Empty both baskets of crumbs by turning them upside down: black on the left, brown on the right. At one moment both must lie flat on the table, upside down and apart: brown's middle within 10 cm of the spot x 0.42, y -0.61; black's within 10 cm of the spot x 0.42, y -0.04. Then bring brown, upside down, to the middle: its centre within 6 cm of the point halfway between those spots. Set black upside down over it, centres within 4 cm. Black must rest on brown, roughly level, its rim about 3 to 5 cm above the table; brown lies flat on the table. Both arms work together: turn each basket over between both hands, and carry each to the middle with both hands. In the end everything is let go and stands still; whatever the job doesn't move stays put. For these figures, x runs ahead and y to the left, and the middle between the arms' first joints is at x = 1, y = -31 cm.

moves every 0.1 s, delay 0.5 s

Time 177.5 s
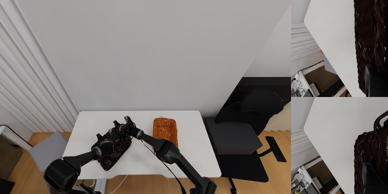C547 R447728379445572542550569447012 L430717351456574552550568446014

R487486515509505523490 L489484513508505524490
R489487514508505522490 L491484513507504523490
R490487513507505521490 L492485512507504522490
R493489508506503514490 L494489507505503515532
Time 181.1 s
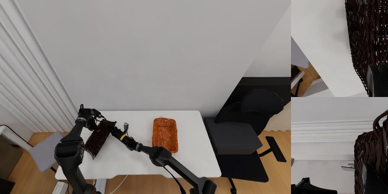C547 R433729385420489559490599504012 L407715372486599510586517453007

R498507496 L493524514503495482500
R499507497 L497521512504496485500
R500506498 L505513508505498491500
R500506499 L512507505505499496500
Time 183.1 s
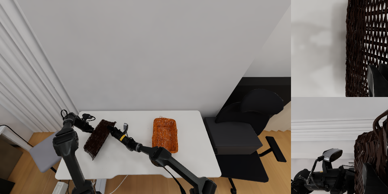C547 R432729384419488558489599505012 L400737379532594508590473466007

R523515497498501494512 L521503498499498501500
R523513499498501494519 L520507501500498503500
R522509500498501495514 L519509503501498504500
R520506501499503496522 L518511504501498504500
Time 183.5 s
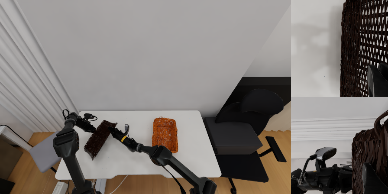C547 R435730382419491558491600504013 L404734378531595510590474465007

R518501501500505497516 L517512503500498504500
R518497503500506498523 L516512501500499505500
R517492504500507499516 L515513500500499505500
R514490504501507501521 L515514499500499505500
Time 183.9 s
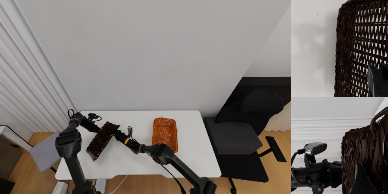C547 R441735379418498557498600501034 L412735379530595510591475465007

R511488503502506502515 L515514498499499504500
R511487503502506503519 L514515496499499504500
R511488503502506503513 L514517495499499504500
R510489504502506503512 L513520493499499504500
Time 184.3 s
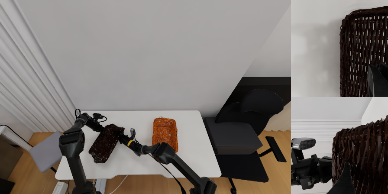C547 R447740377420506559507600499064 L418737381526596513592480465007

R509488506503506503507 L513521492499499504500
R506485507503505504500 L508516492499499503500
R504482508503504505500 L503512493
R503481508503503505500 L499509494
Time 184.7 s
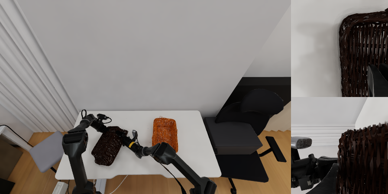C547 R451743375423510563510599497091 L424741381521597514592485465007

R502482509503503505500 L498507495
R502482509503503504500 L498507495
R502481508503503504500 L498507495
R501483507503502504500 L498506496
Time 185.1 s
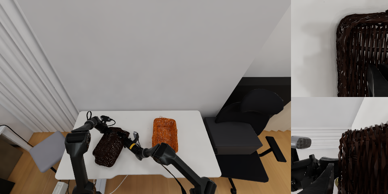C547 R453745374425511566512599496099 L429744380518597515593488465007

R501487506502501503500 L499505497
R500490504502501502500 L500504495
R500491504 L500504495
R499492503 L500504496
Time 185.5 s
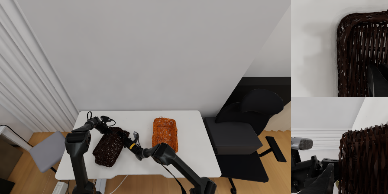C547 R453744375426510567511599496099 L429745380518597516593489465007

R499493502 L501504496
R499494502 L501504496
R499495501 L501503497
R499495501 L501503496
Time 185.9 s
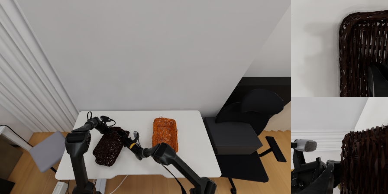C547 R453743375427509567510599497100 L428745381517597516593489466007

R499496501 L501503496
R499497501 L501503496
R499498500 L502504496
L502504496
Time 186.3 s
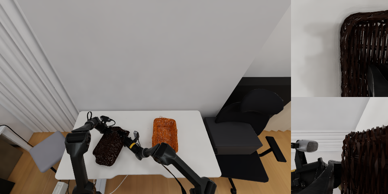C547 R453742375427509568509600497100 L428745381517597517593490466007

L502504496
L502504496
L500507497498499499500
R500501500 L498510497498497499500
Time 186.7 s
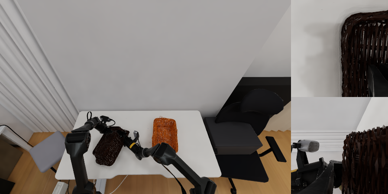C547 R453741376427508568509600498100 L427745381516597517594490466007

R504502499 L499509497498498499500
R507503497 L500509497
R512505495 L501510495497499499500
R516507493 L502510494
R519510492498500498500 L502510494497499500500
R522512492497501497500 L502511494
R524514492497501497500 L502511494
R525515492497501497500 L502511494498500501500
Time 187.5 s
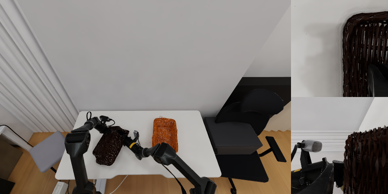C547 R454740375427506568507600499100 L427745381516597518594490467007

R522521494496502495500 L504512493
R518527495496503494500 L506514492498500503500
R515532496496504493500 L507515491499500504500
R514536496496505492500 L507515491499500505500
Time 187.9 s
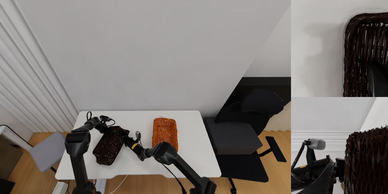C547 R458738373427504568507600501100 L428744381517597518594490468007

R513542495495504492500 L507516492499500505500
R512545495495503491500 L506517491499500505500
R511546494495501491500 L505518491499500506500
R509546493495500490500 L504518491499500506500
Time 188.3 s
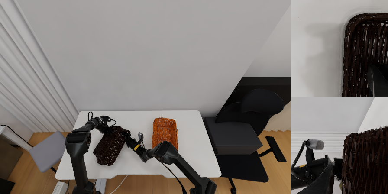C547 R462739372428506569508600500100 L429745381515597519595491469007

R513537491495500491500 L499516493499500505500
R516529490494500491500 L494514493498500503500
R518525490493500487500 L491513494498499502500
R518524489491500483500 L490513494497499502500
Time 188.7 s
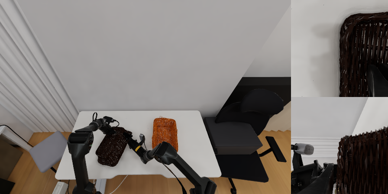C547 R465746373432510572513599498100 L434746381511597520595496468007

R514523491492500486500 L490513494497499501500
R512522493493500490500 L491512493497499501500
R510521493494500493500 L491512493497500501500
R510525492494500493500 L494505497
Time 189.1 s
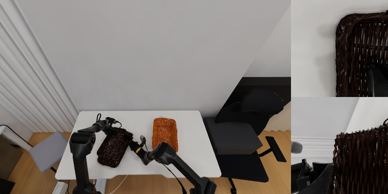C547 R467751371432514572518598497100 L436747380508597522595500468007

R511530491493500493500 L496505496
R511531490493500493500 L496505496
R510528492494500494500 L496505496
R508522494495500495500 L496505496
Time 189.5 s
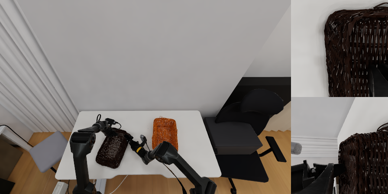C547 R468750371434520572525597496100 L435749379507598520595500469007

R504513497497500497500 L496505496
R502505499 L496505496
L496505496
L496505496
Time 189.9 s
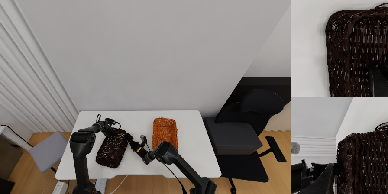C547 R470752370434523571527596494100 L434749379506598520595500469007

L496505496
R502493500 L496494496
R503487499 L496484496
R507473499499501498500 L496478496
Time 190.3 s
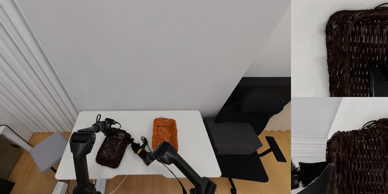C547 R471756369435528570531595491100 L434749379506598520595500469007

R510460500499503495500 L496472499
R524461500497505486494 L497476503
R536469499495507479494 L497482507503499500500
R545479497492507474491 L497486509503499500500
R549484495491506473493 L497488509503499500500
R551487496490504475492 L497488510504499500500
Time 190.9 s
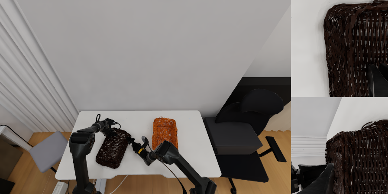C547 R473753368436531570533594489100 L434747376506598516595499467007

R552489496490502477494 L497488510504499500500
R554492496490498479492 L498489509504499500500
R555493495489496481494 L499493506
R560495495488491483491 L500497503
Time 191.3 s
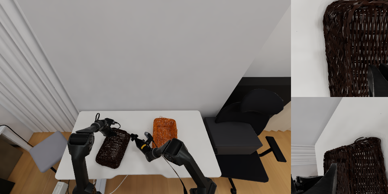C547 R485742368451548572552583480091 L434745375506599514594499467007

R564495495488487484493 L500499501
R568498493488484486490
R569499492488482488493
R569503489489481491492
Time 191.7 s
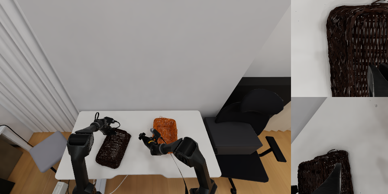C547 R503738368468567567571564470081 L433743377506598517595500468007

R568505488490480492494
R561507487492480495500
R555507487494482497500
R546508488496485499500
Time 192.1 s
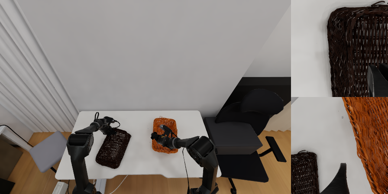C547 R526737367474581553583546470069 L433742377506598518595500468007

R539509489498487499500
R531511490498489500500
R526513490498490501500
R514509492499493501500
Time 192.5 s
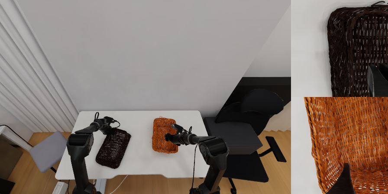C547 R550740364473589537591536481062 L433742377506598518595500468007

R504504495499496501500
R497501497
R496501498
R496501498
